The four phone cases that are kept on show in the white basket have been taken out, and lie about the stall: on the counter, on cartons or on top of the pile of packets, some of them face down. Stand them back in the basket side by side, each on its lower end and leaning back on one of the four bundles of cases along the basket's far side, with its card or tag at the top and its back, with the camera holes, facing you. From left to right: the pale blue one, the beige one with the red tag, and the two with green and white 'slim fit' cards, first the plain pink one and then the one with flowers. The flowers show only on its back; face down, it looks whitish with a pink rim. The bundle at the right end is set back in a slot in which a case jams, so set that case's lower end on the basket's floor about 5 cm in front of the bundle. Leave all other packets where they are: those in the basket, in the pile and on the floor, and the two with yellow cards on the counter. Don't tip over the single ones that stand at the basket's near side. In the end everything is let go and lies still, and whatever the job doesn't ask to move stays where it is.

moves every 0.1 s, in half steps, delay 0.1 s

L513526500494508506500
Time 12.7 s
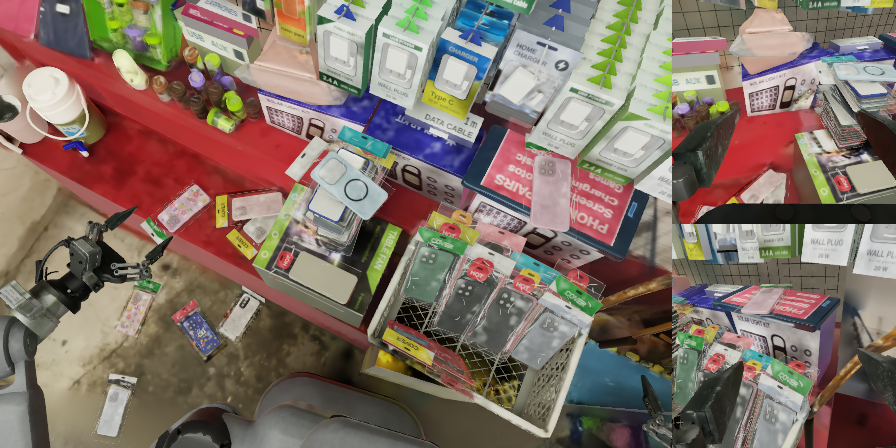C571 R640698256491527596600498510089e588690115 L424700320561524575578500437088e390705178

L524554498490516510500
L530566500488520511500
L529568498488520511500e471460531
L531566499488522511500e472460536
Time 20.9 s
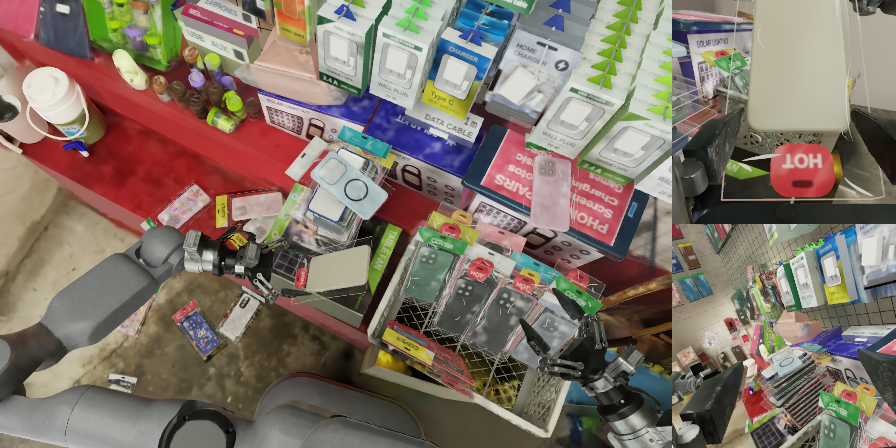C571 R584687283441493580576527559089e617695132 L496731303599504486486490401082e373686248

R433490527507482512500 L536438499489498476490
R433490527507482512500 L536438499489498476490
R433492527505482513500 L538436498491500475490
R433492527505482513500 L538440500489502476490
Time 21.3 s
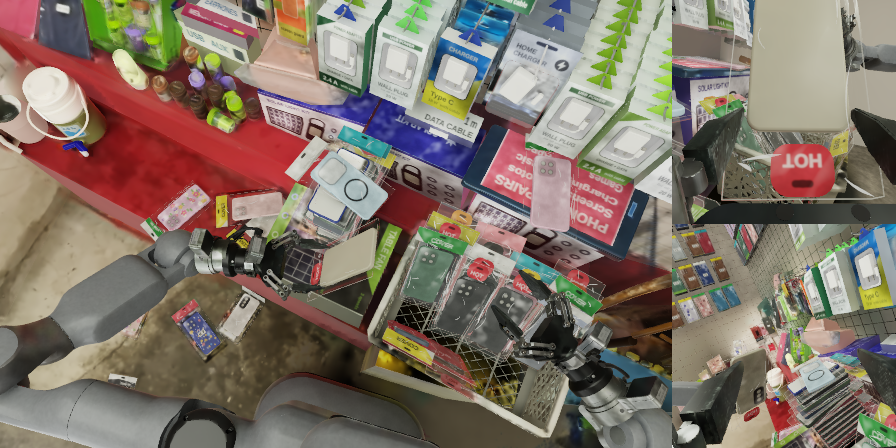C571 R571685289433483572566530569089e628693144 L503717303598485488486485402082e375687252

R436492528507484512500 L538438502488502474490
R436494528506484511500 L537440505488502474490
R437494527504482512500 L537440505488504477490
R439494526504482512500 L537440505488504477490
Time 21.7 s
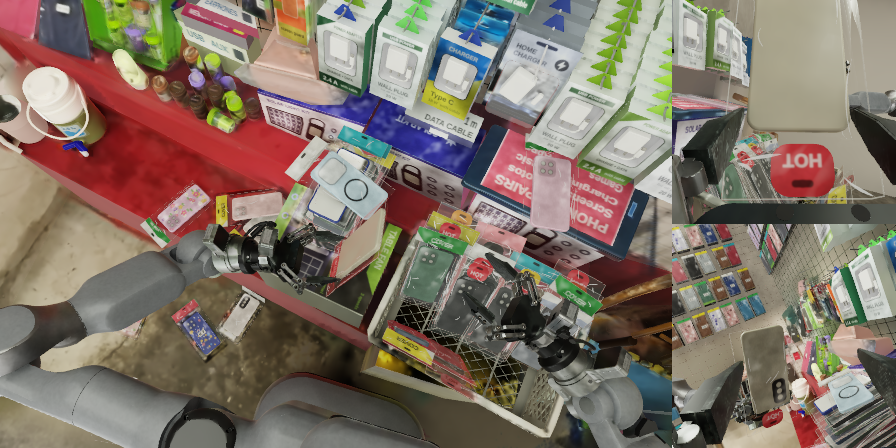C571 R559682294427474563555532577089e639689160 L511705304594466489482480404082e378687261

R442496527504484512500 L535440506488504477490
R444498523503486510500 L535444506489506479490
R451500519504488507500 L531450506490506481490
R459498517504490507500 L525458505491506484490
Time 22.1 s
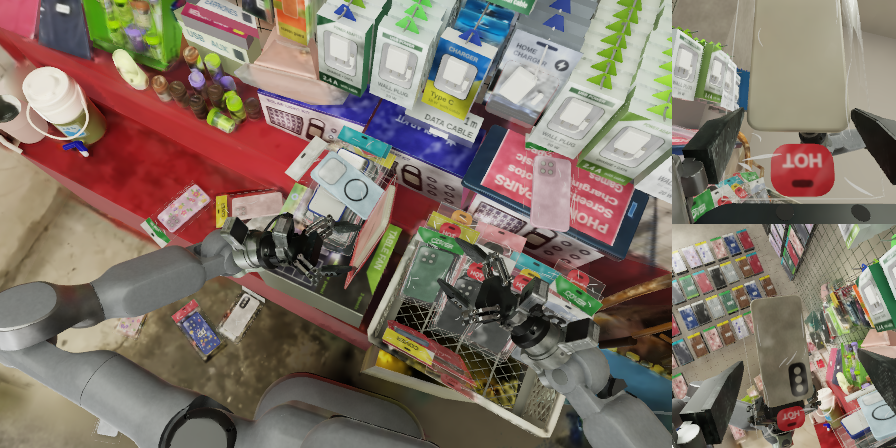C571 R547680300423464554544532584089e646684181 L519692306586450491475474407082e382688271

R476502511500494504500 L513476502495504491490
R480502509499494503500 L511478503496502493490e513494520
R479498511502494504500 L511476508495502491490e515494524
R481500508502494504500 L510482501497502495490
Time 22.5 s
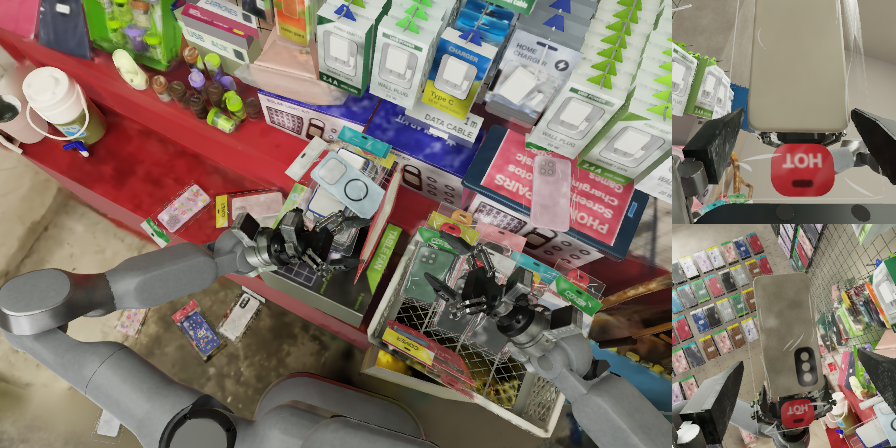C571 R542679302423462550540533586089e648683190 L521688307583444491471471409082e385688276

R486500508 L508486502497502495490
R489498508501498502500 L507482505496502493490
R488496507502496504500 L508484502
R489498506 L506488503498500496490
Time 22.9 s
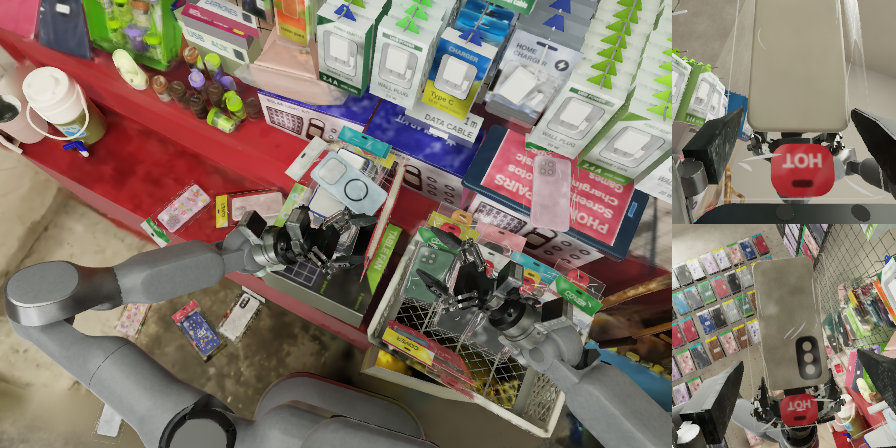C571 R539679303422460548537533587089e648682196 L523685307580441491468470410082e387688279

R489500506 L506488503498500496490
R491498505501498502500 L506488503498500496490
R491498505 L506488503497502495490
R489498506501496502500 L505486502497502495490
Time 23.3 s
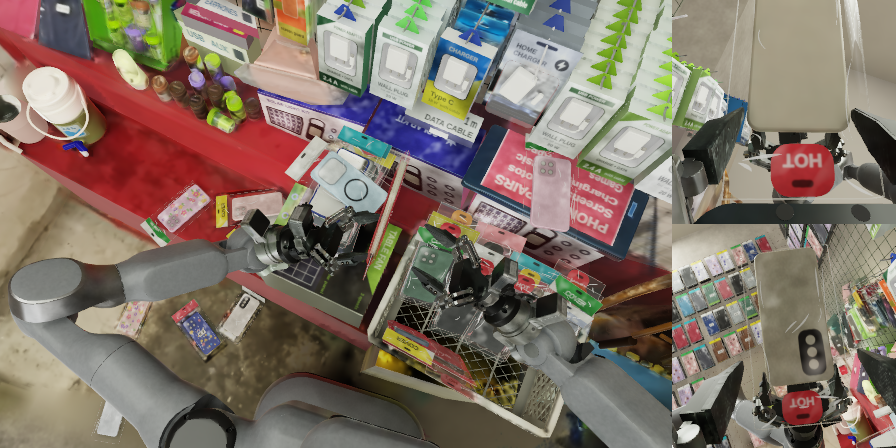C571 R537679304422459547535533588089e648682200 L524683308579439492468469411082e388689281

R493498504 L504492500
L501496502
hold
hold
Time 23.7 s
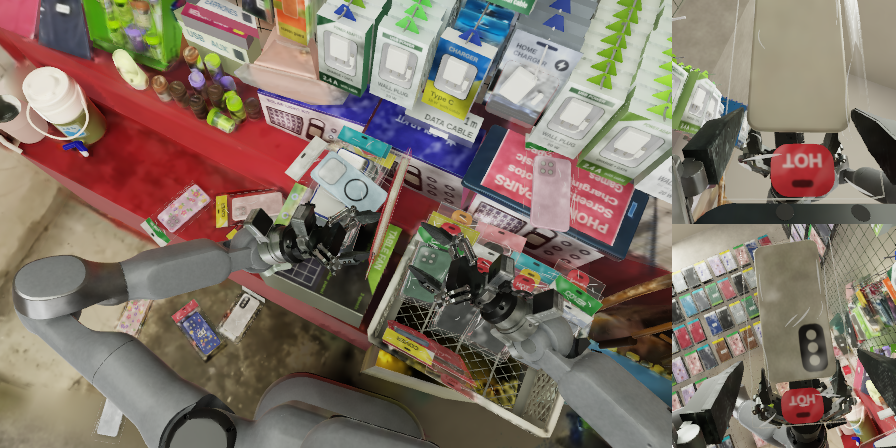C571 R536679304421458545533533588089e648682202 L525682308578438492466469411082e389689282

L501496502
L501496502
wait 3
R483494507503500501500
R465488515504498500500
R471492509
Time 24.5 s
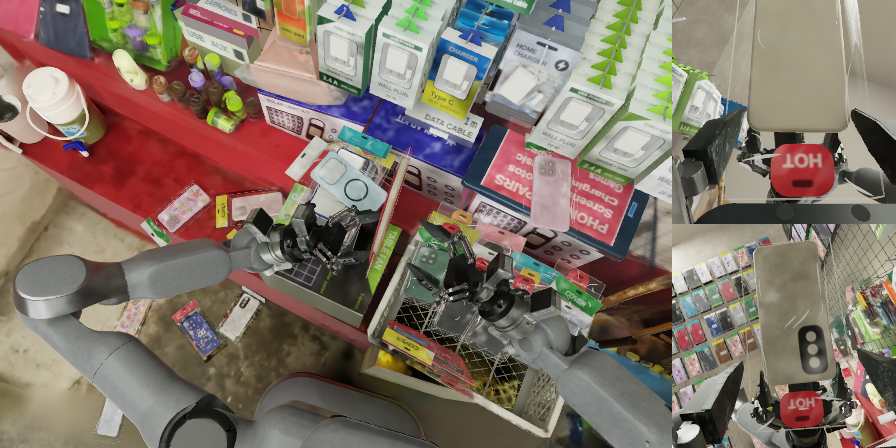C571 R535678306421457545533532589089e648681204 L525681308578438492466469411082e389689282

R477492508
R477492512
R479494507
R482494505e499512512
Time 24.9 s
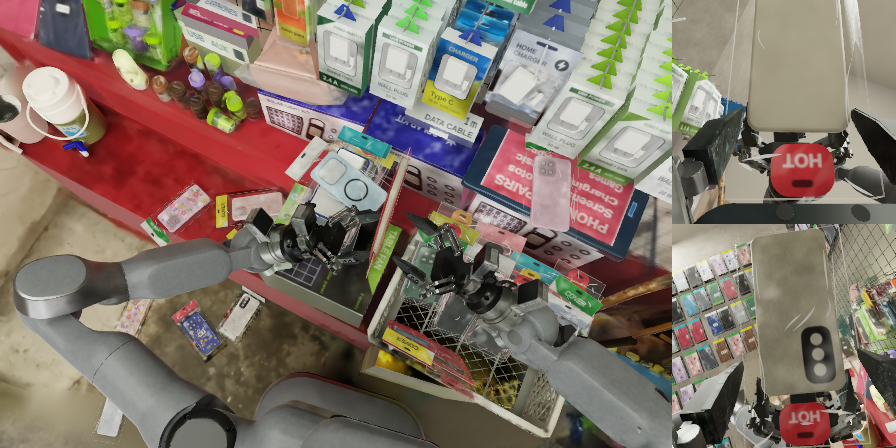C571 R529676308421457544533531589089e647681211 L525681308578438492466469411082e389689282

R483494507e499514512
R488496502
R489500501
R490500503
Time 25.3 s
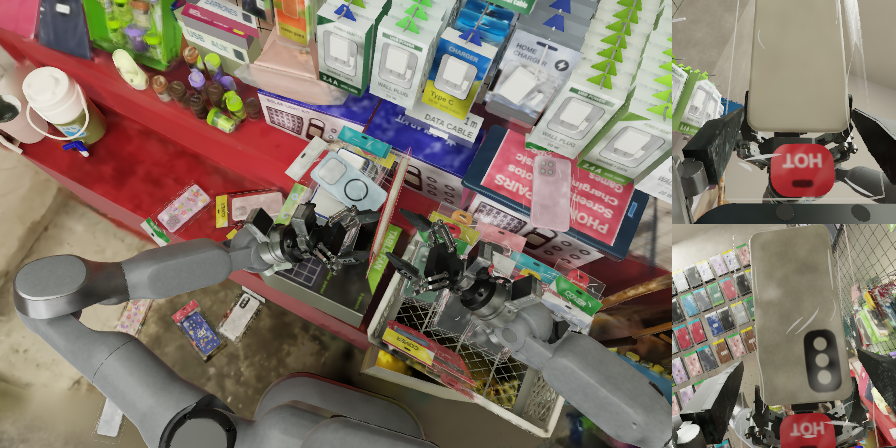C571 R527675309421457544533531589089e647682213 L525681308578438492466469411082e389689282

R488498504
R488496504
R489496506e499514507
R489496506e498516505
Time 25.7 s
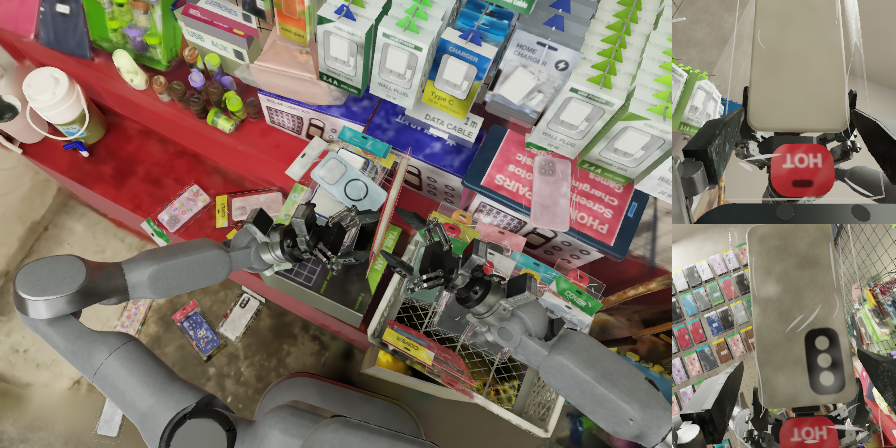C571 R525675310421457544532531589089e647682215 L525681308578438492466469411082e389689282

R493500504
R495502503
R498502501499500498460
R500502500499500498460
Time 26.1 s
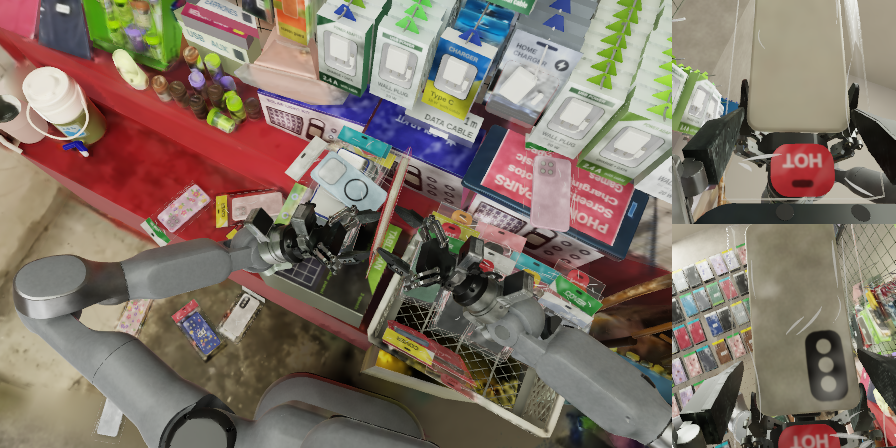C571 R524674311421457544532531589085e646684216 L525681308578438492466469411082e389689282

R499500498500500500460
R499500498500500500460
R499500498500500500460
hold
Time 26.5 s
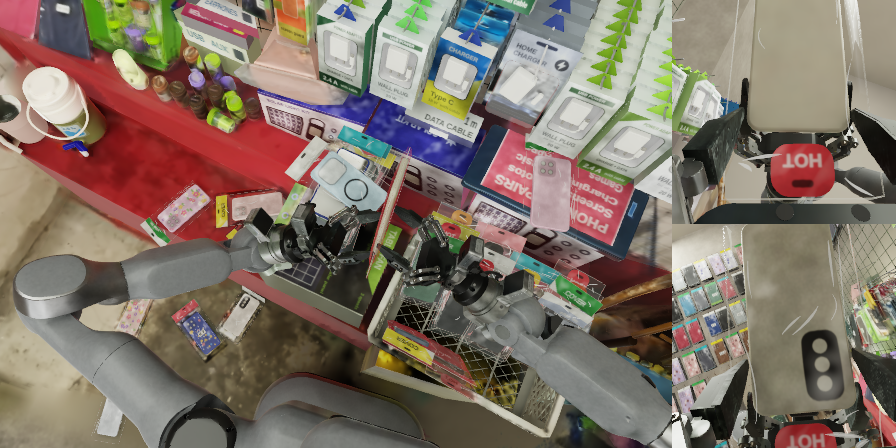C571 R524675311421457544533531589082e646684216 L525681308578438492466469411082e390689282

L500500500500500500514
L500500500500500500508
L500500500500500500506
hold
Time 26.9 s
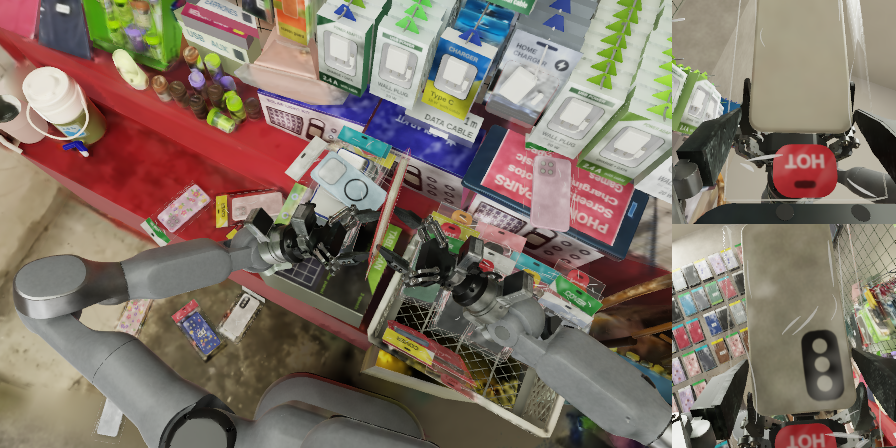C571 R524674311421457544533531589082e646684216 L525681308578438492466469411086e389689282

hold
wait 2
L484506504
L470510507
R510512497509494486490 L455518513
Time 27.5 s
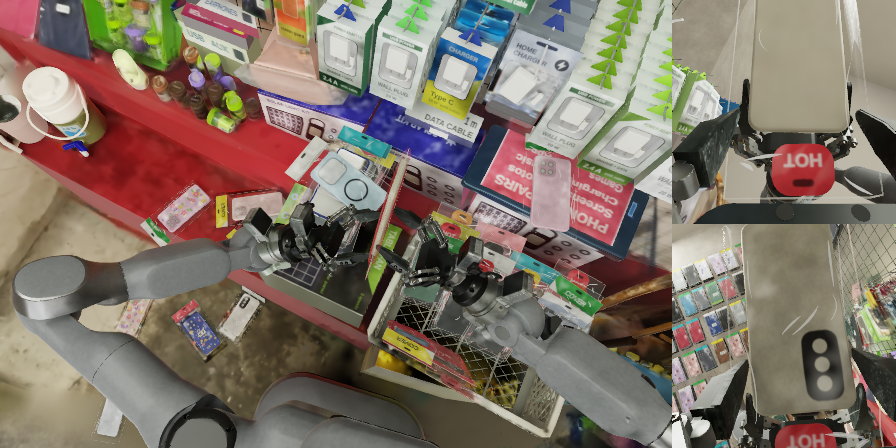C571 R524674310421457544533531589082e647684216 L522682309578437492466470411087e388689280

R519526492515488474490 L446522513
R532530501520490469490 L442532515505492513500
R534530500520490469490 L443540513513486525500
R530526502517492473490 L444540510513484525500
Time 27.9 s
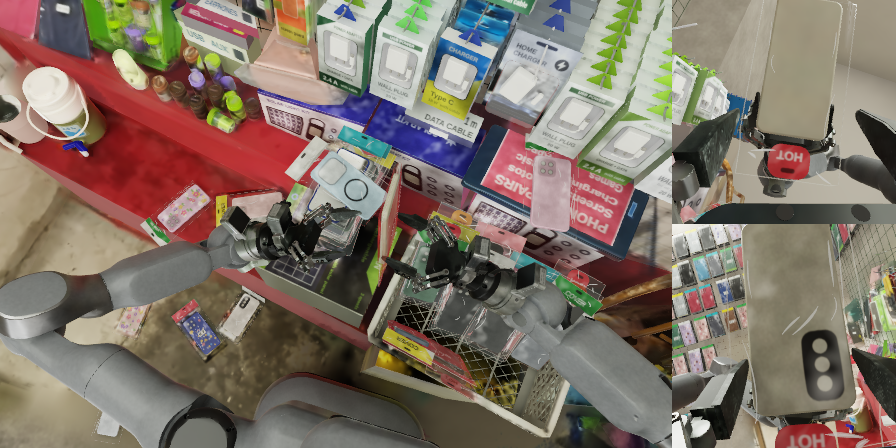C571 R527680307410470530527513595082e647682213 L511688311583445492472471408087e382688270

R527522504515494478490 L447542506511486521500
R521520500514494479490 L448548505509488520500
R521522500511494478490 L450550504508490519500
R522520499514492479490 L450550504507490517500
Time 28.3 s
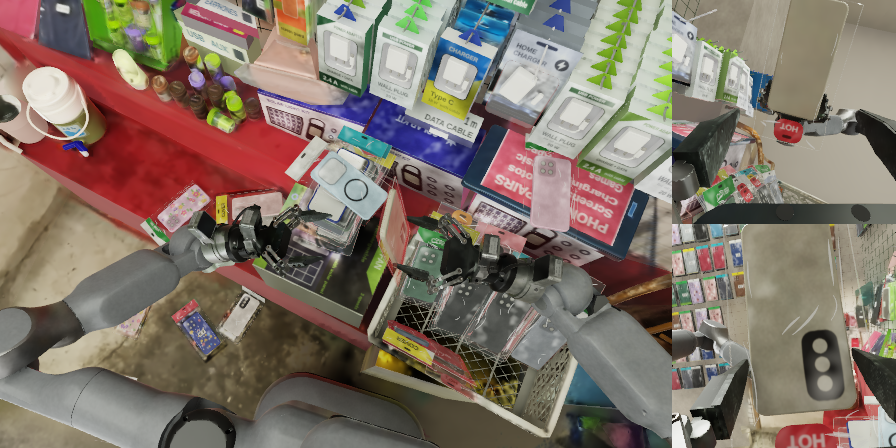C571 R531685307405481523524500597082e647680212 L502696312590457496483475405087e376687257

R523520501514492479490 L452552503506490515500
R521520500514494479490 L451554502504490516500
R520518498514494479490 L453556501504490516500
R520518498513492477490 L453556501503490514500
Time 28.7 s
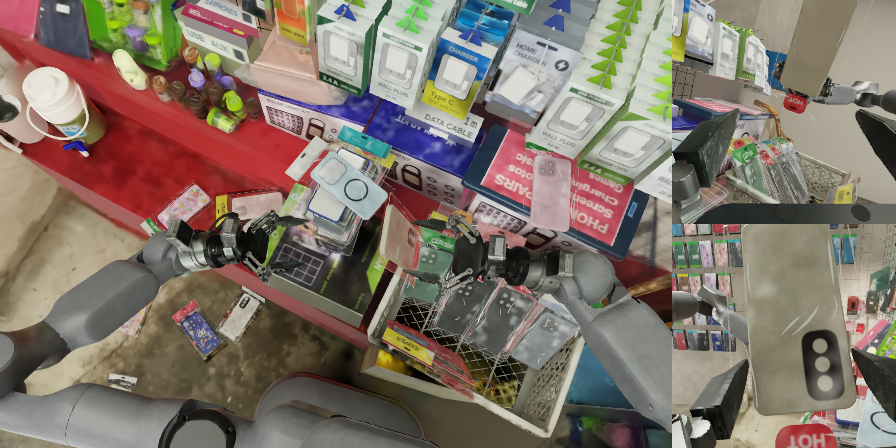C571 R535689305402494516517488598082e647679212 L492707312595468500493478403087e373686247

R521518500513492477490 L453556501502490512500
R518518499514494479490e499498503 L451556502502490512500
R520518498514494479490e499500503 L453558501503490514500
R520518496512492480490 L454558502503490514500
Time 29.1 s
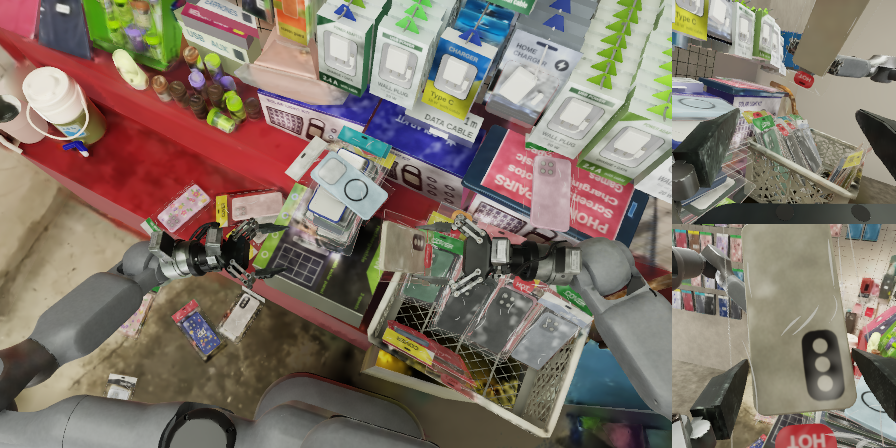C571 R538694304401509510508476597082e647677213 L483718312597477506501480402087e372686240

R522518499514492479490 L454558502502490512500
R520518498514492479490 L453558501500492513500e497510470
R520516498514494479490 L453560501500492513500e497512470
R520518498514494479490 L453554505501490511500
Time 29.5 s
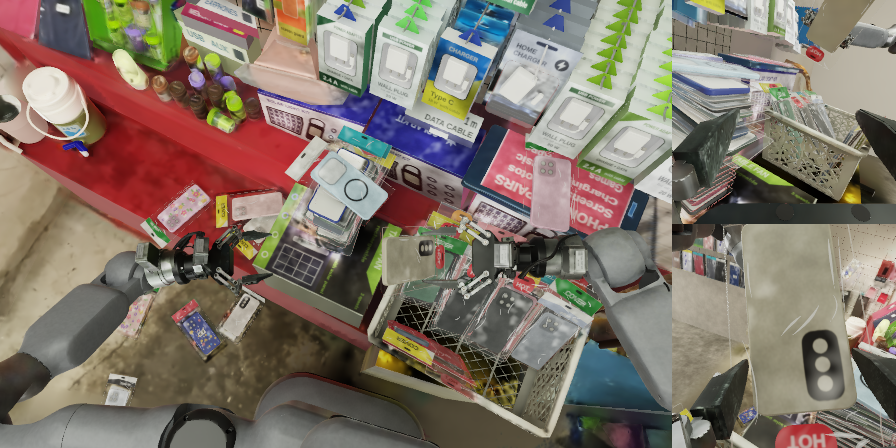C571 R543699303403523506498468595082e646676214 L474729313598486512509482402087e372686235

R519516497514492479490 L454556504499490512500
R519518497514492479490 L452558503500490513500
R519518497514492479490 L452560503500490513500
R520518496514492479490 L453560505499490512500
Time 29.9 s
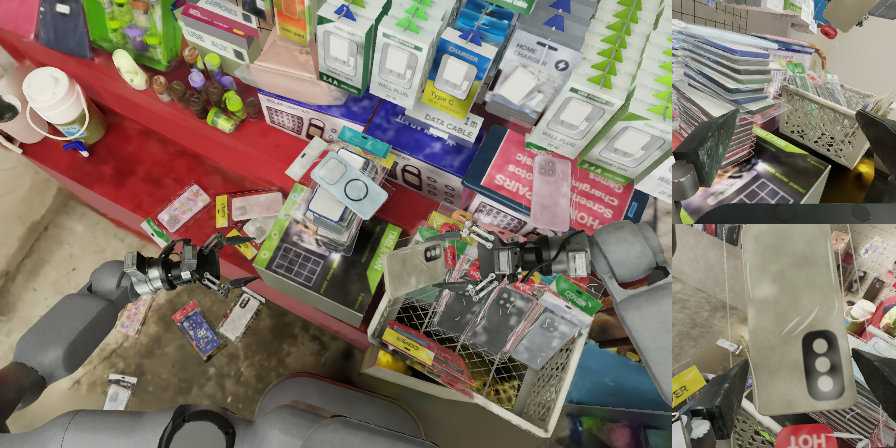C571 R547704302408538503487460591082e646674214 L464740314598494518517484403087e371687231

R519518497514492479490 L453560505498492513500
R519518497514492479490 L453560505498492513500e500514484
R519518497514492479490 L453558505498490513500e499516482
R518518495513492477490 L453556510499490512500
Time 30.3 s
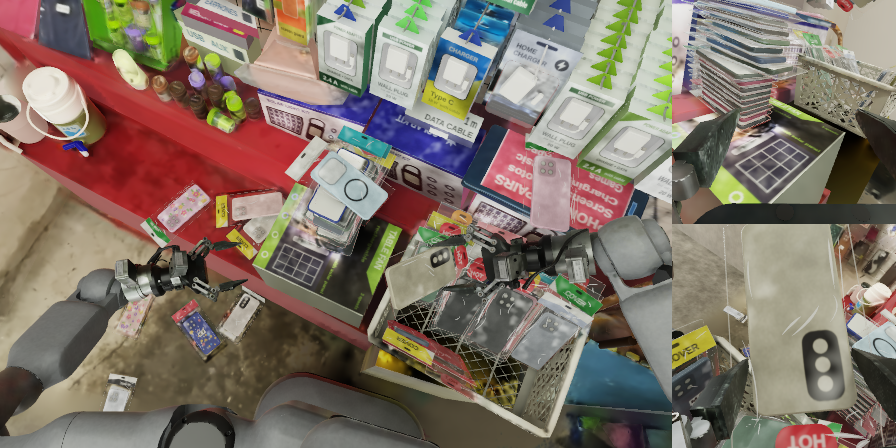C571 R552710301415553503474454585082e646671214 L454753315597504525525485404087e371687230

R517518493513492477490 L453556510500492513500
R515518494514492479490 L452558508499492514500
R518520495514490479490 L454558507496490514500e501514490
R519522494513490477490e495476496 L454560507496490514500e501520488
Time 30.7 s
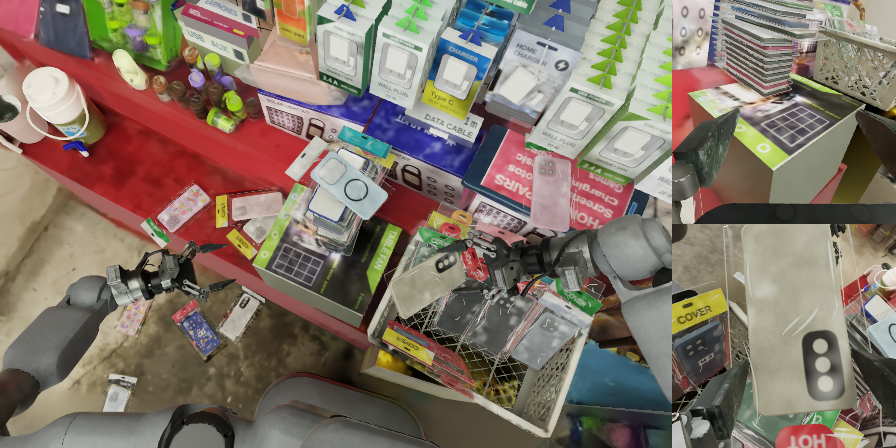C571 R556715300425566503461452579082e645669213 L445764317594513530532488406087e371688230

R518520495513492477490e496474493 L452554512498490513500
R517522493513492477490 L453554514498492513500
R517524493514492479490 L454556511496492514500
R516524491512492480490 L453556514496492514500e502520495
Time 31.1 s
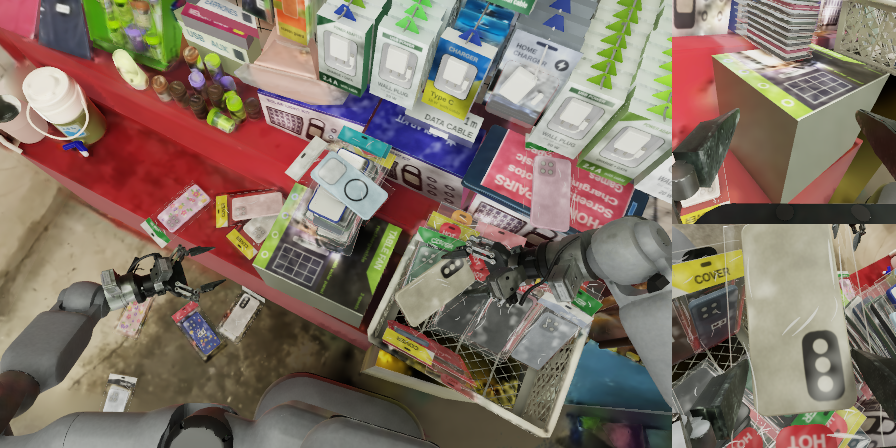C571 R560720299436576506450453572082e645666212 L436774319591521536539489408087e372690230

R516524491511492478490 L452556512496492514500e501526490
R517524493511492478490 L451550519498490513500
R517524493511492478490 L453552518497490515500
R517524493511492478490e497480490 L453554518495492516500
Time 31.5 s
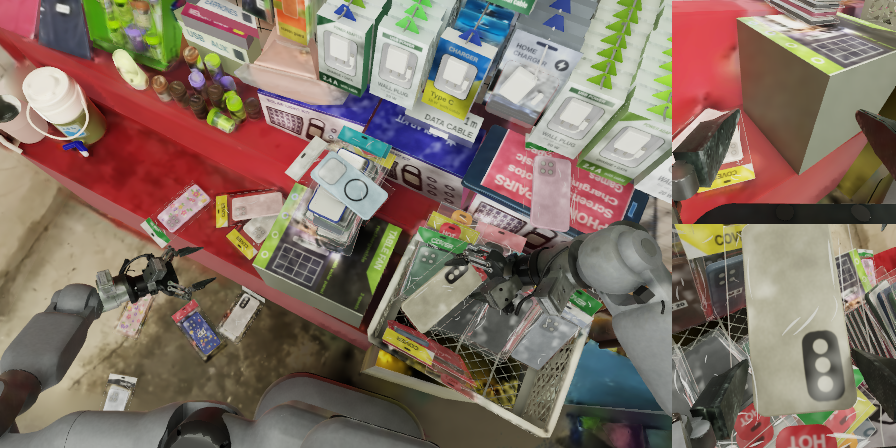C571 R564725298448585509439456565082e645665211 L427784322586531541545491411087e372693231

R516524491511492478490e496478488 L453552518494492515500e501520502
R516526491513490477490 L451552519494492515500e503526496
R513526491511490478490 L452548526494490515500
R513526491511492478490 L452548526493490517500
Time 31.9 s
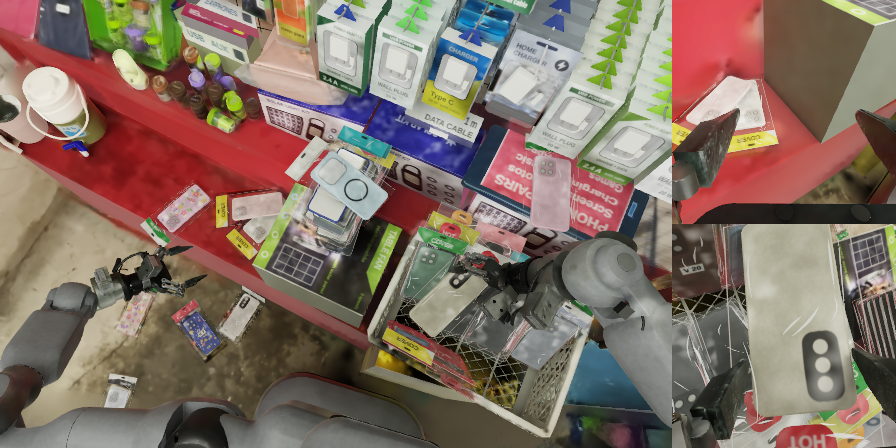C571 R568730297462591514428461557082e644663209 L417795326580541544551493415088e372696233

R514526492511492478490 L454548525493492517500e502512512
R511526492511492478490 L453550523491492516500e503520510
R510526493511492478490e495484498 L452544533492490515500
R507526492511492478490e494480501 L454544532493492517500
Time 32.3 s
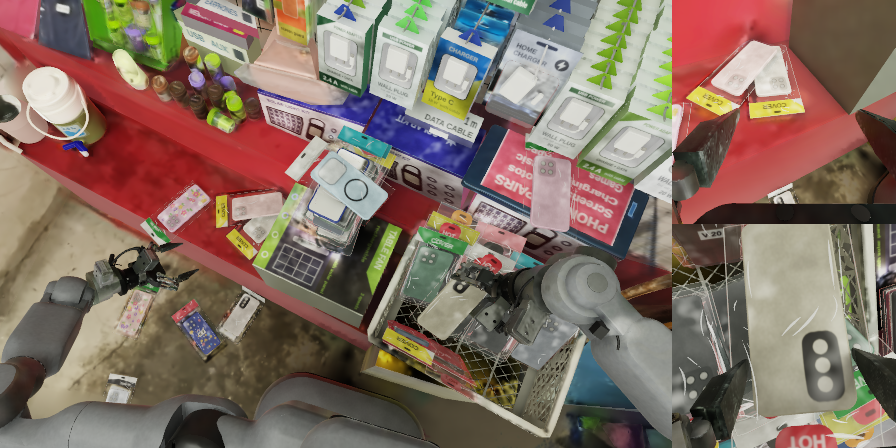C571 R572736296477595520419469550082e644662209 L408805332571553546558494418088e373698237

R510528493510492476490 L454542532492494518500
R507528492509490479490 L456538533492494518500
R506528490509490479490 L458532536493492517500
R504530491509492479490 L463532533492492515500
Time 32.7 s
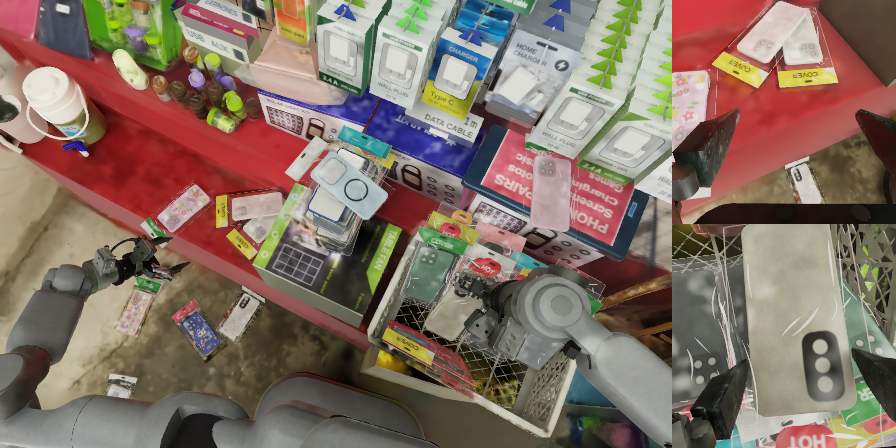C571 R574741295491596527412479543082e643659210 L398813338561565546562498422088e373701240

R501532490508490477490 L465530532492494515500
R501532488508490477490 L465526537492494515500
R499530489507490480490 L466524539491494514500
R498532488507492483490e484476529 L468524538491494514500
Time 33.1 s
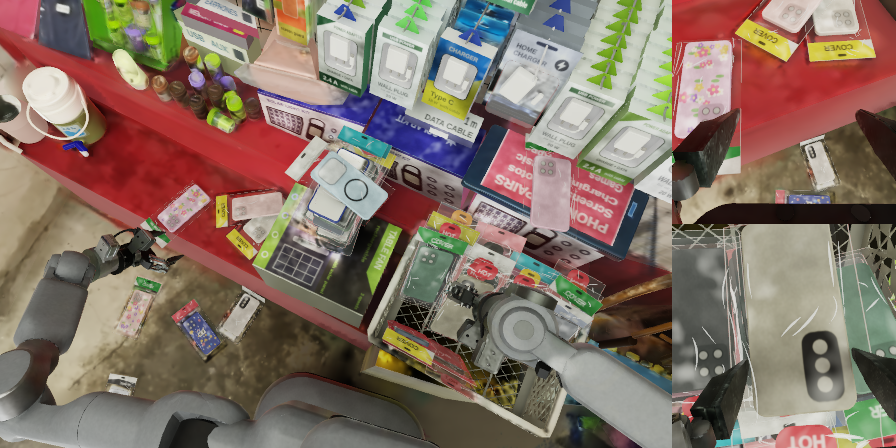C571 R576747295504594534407491537082e642657214 L391819344551574544565500424088e375707243

R499532489505494484490e483474532 L470524537492494515500
R499532489502494487490 L472522536491496514500
R496532493501496493490 L472520536491496514500
R495530491 L471518539491496514500
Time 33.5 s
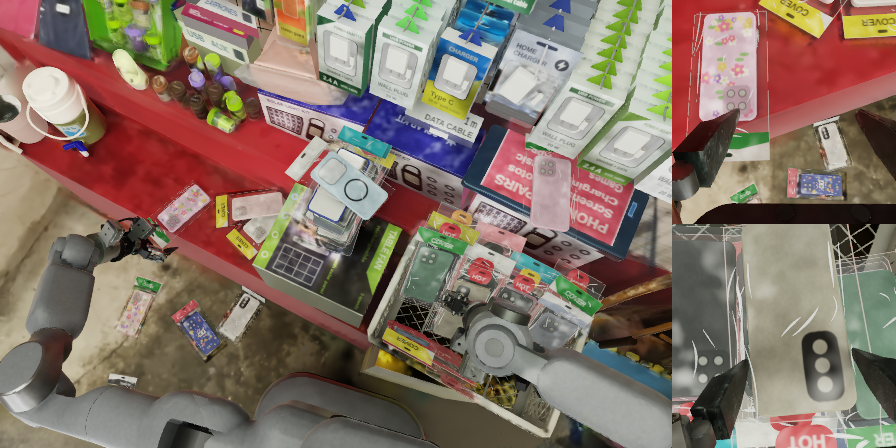C571 R576753293512592538405499533082e640655220 L383825352539583540568503427088e379715248

R495528491 L474518537491496514500
R497524495 L476518536493496513500
R497522495 L477516533493498513500
R498514496 L488510520495498507500
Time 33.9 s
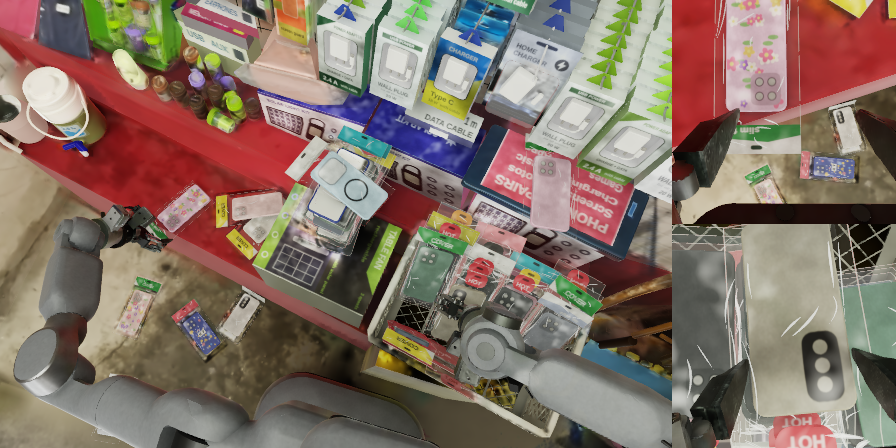C571 R575757293513592538405500532082e639655222 L377828358530588536569506428088e382720254

R497514495 L492508518496498505500
R496514497 L485512515493498508500
R498512496 L491508514496498505500
R499510498 L495506512496500505500
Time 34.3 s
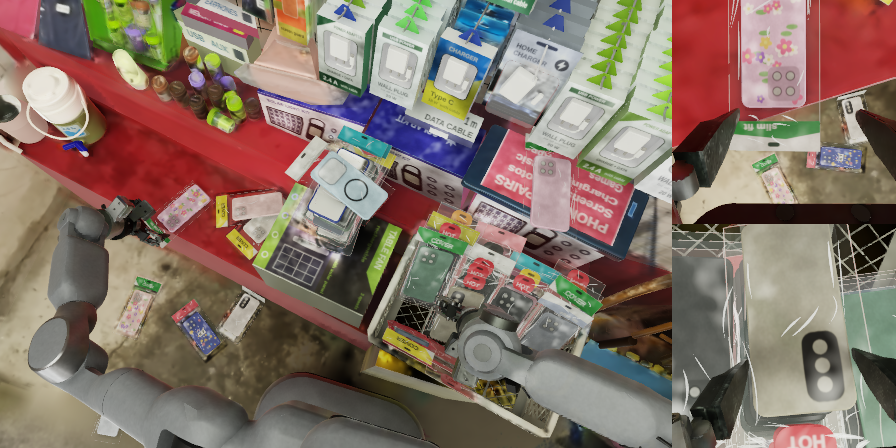C571 R575760292513592538405500532082e639656224 L375829362525591533570507429088e386723260

R499510498e496494505 L491510509494500506500
R499508498e496492505 L499506510
R499506498 L495506507497500504500
R497506499 L492508507
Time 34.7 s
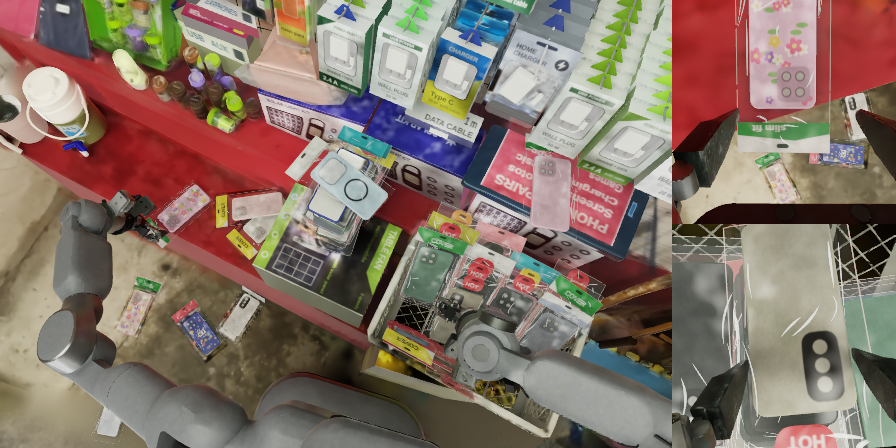C571 R575762292513592538405500532082e639656224 L373830364522593531570507429088e388724264

R497506499 L499506507497500504500
R499508498 L496506505
R499510498 L497506506497500504500
R499508498 L500506504
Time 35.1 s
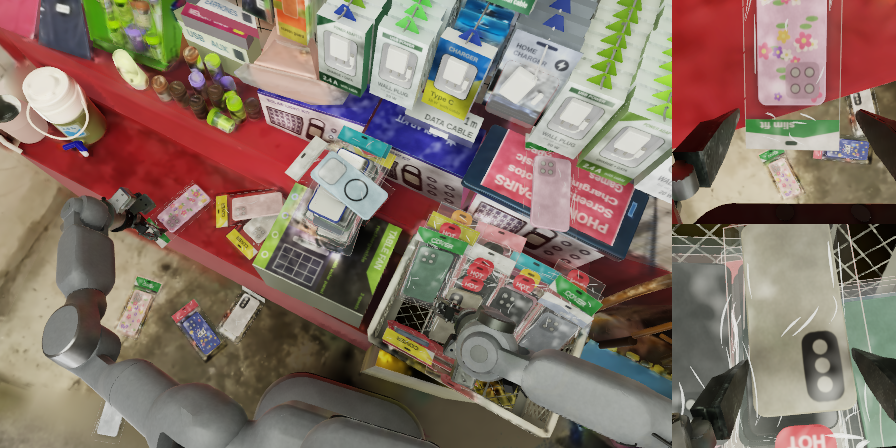C571 R575763292513592538405500532082e639656225 L371831365519594529569509429088e390725266

R499504498 L504504503
L501504497
L503504496
L504502498
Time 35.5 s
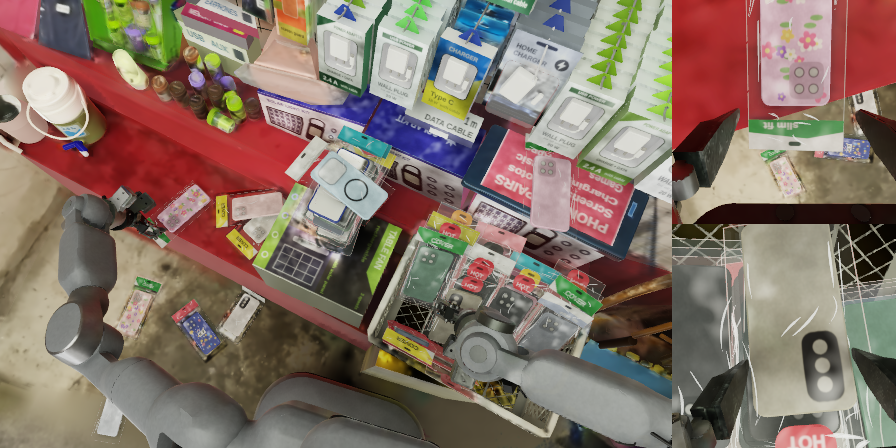C571 R575763292513592538405500532082e639656225 L371831366518594529570508429088e391725268

L504502498
L504502498
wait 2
R498500501502500499514 L504528503493498508500
R500500500502500499508 L504556507486494517500
R499492498500500500507 L511554512491494509500
R500482500 L502536512
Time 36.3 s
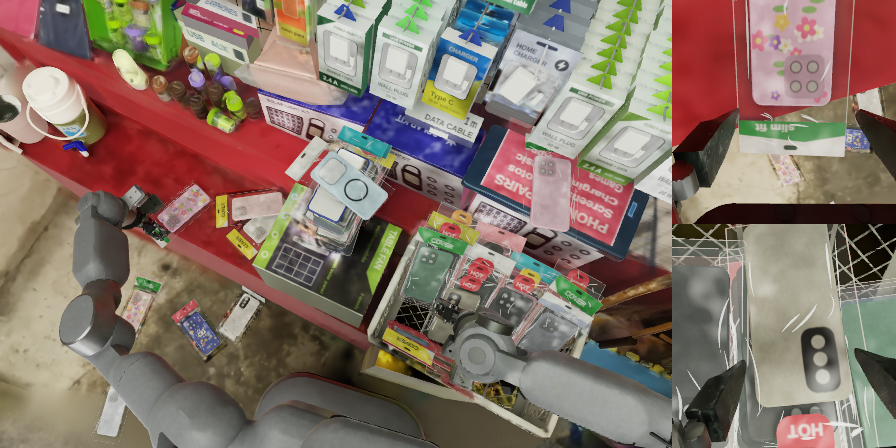C571 R575763291513592538405500532087e638656226 L373839366512596523570508429088e395728272

R500468504 L485524506
R500462504 L491520505
R501472506 L495512503
R500476504 L492508502
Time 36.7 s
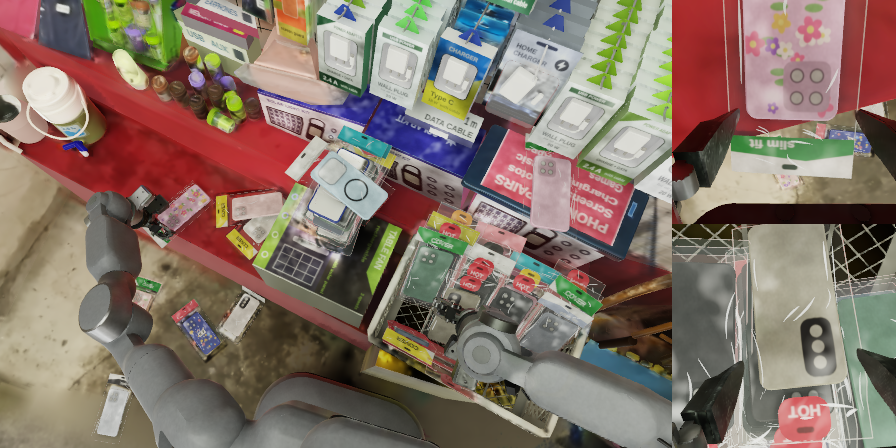C571 R575759291513592538405500532088e639654223 L373844367512597523571508430088e401730278

R501478502 L492506502
R500480504 L497504504
R500482504 L497504504
R499482503 L497506504
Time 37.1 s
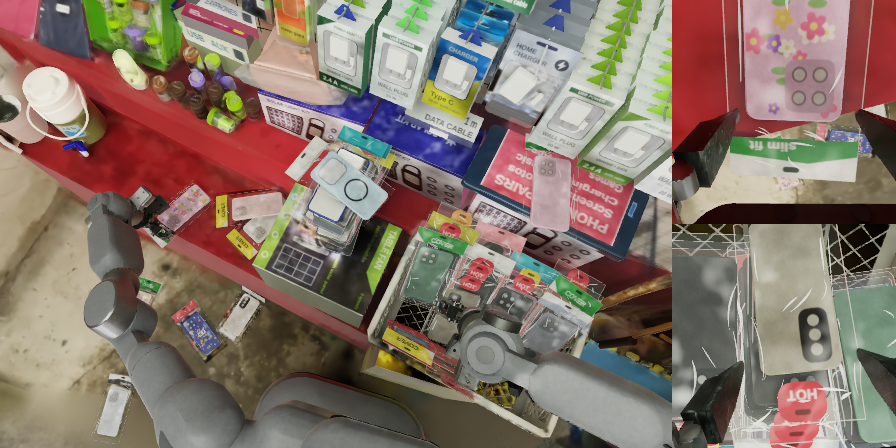C571 R575755291513592538405500532088e639653221 L373845368511597523571508430088e403731280

R500484504 L496508502
R500486504 L495508503
R502486504e495484491 L495508503
R502488504e493484492 L495508503
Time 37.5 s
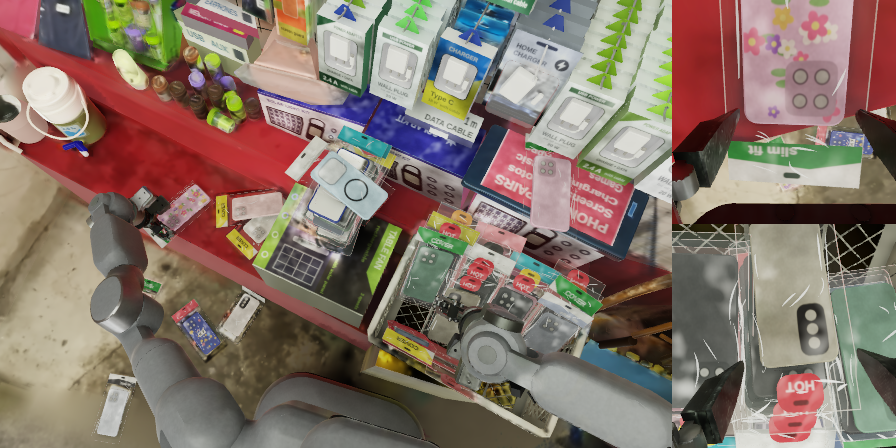C571 R574753291512592538405500532088e639652220 L373847368512597523571508430088e406731282

R502490504 L495506503
R501494502 L495504498500500500460
L496502497500500500460
L501504493500500500460e492504489
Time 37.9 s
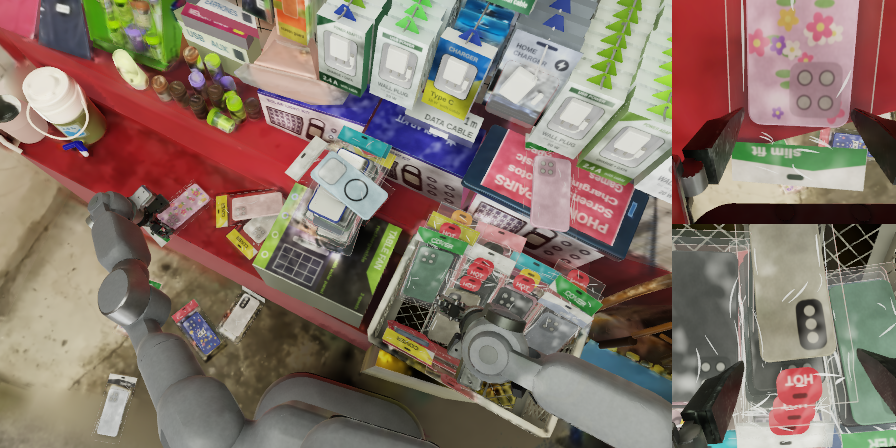C571 R574752291513592538405499532088e638651219 L372846370512596525570510430069e408731285

L500510487498498501460e492508486
L498512483496500502460
L498514483496500502460e507504505
L496514484496500502460e507502505
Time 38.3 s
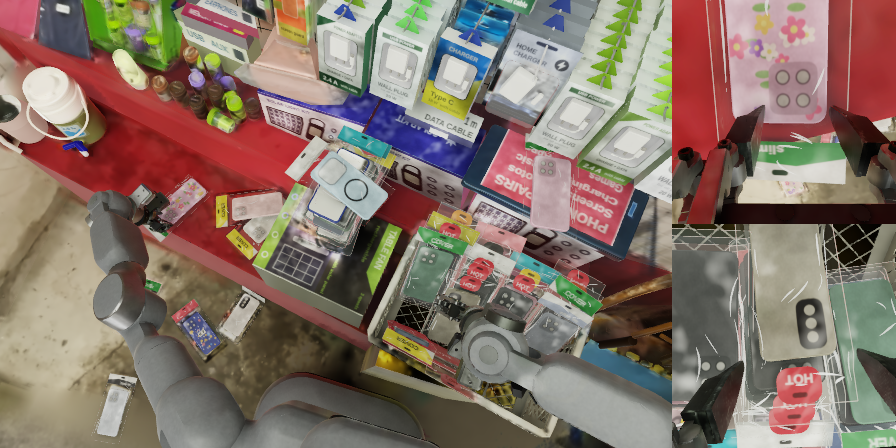C571 R575752291513592538405500532088e638651219 L373846371512596526570510430051e407731284

L496514484496498500460e511502508
L496514484e511502508
L498514483
L498514483
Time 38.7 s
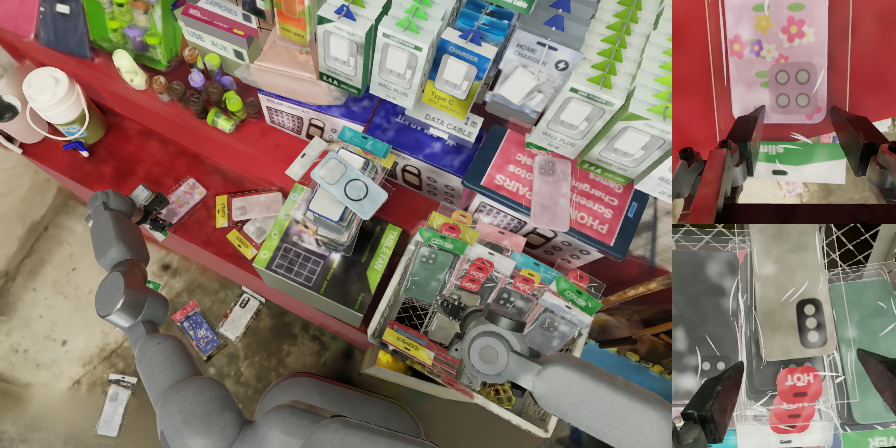C571 R575751291513592538405500532088e638651219 L372846371512596526571510430051e408730285

L498514483
L497514481
L497514481
L498514483
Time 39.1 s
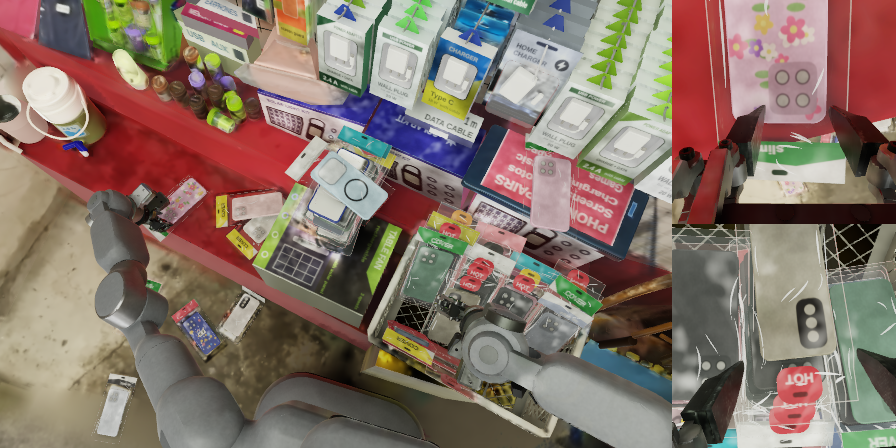C571 R575751291513592538405500532088e638651219 L373846371512596526571510430050e408731284

L498514483
L498514483
L498494483496500502514
L497474486
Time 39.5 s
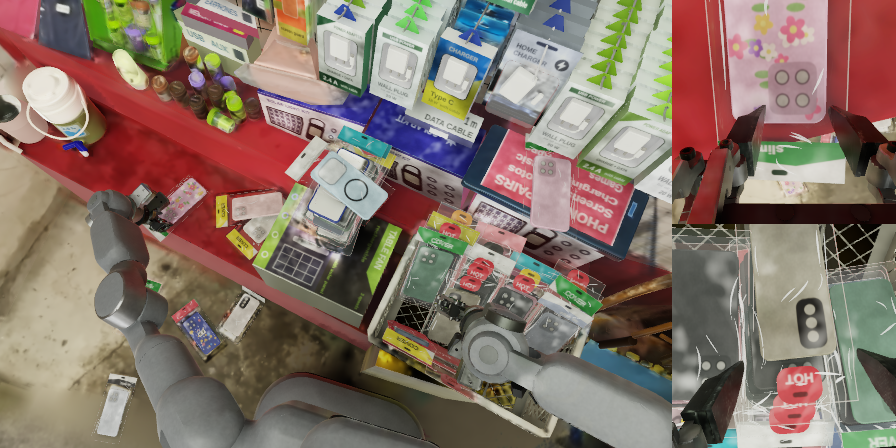C571 R575751291513592538405500532088e638651219 L373845370512596525571510430049e407731283

L486470512507500512500
L476468547519498522494
L477482549520498525460
L476490545518498524460
